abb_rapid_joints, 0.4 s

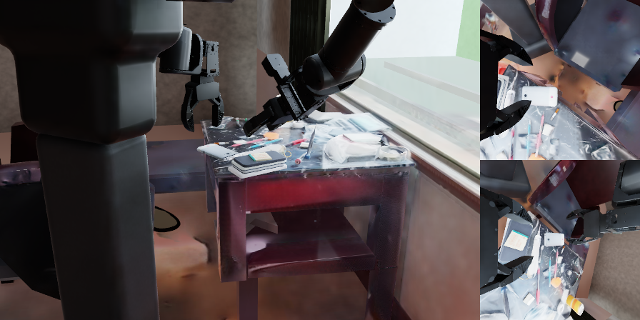R joints 90 -126 -48 -99 -65 -6 13, 449 -118 109, 28 72 -64, 93 -36 1, 77. L joints -64 22 -85 -88 159 -45 80, 466 62 80, -1 0 -100, 93 -36 -1, 82. Camera -676 -669 484, 83 44 -34, 47 -88 0
T_ROB_R: MoveAbsJ [90.3,-126.3,-48.2,-98.9,-65.1,-5.9,13.4], vmax, fine, tool0;
T_ROB_R: g_MoveTo 76.9;
T_ROB_L: MoveAbsJ [-63.7,21.9,-84.7,-87.9,159.1,-44.9,80.5], vmax, fine, tool0;
T_ROB_L: g_MoveTo 81.8;

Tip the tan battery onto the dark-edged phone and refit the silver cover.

T_ROB_R: MoveAbsJ [87.8,-119.0,-46.0,-101.1,-61.8,-7.0,17.2], vmax, fine, tool0;
T_ROB_R: g_MoveTo 76.8;
T_ROB_L: MoveAbsJ [-66.0,26.5,-86.7,-97.5,160.0,-49.9,81.6], vmax, fine, tool0;
T_ROB_L: g_MoveTo 81.9;
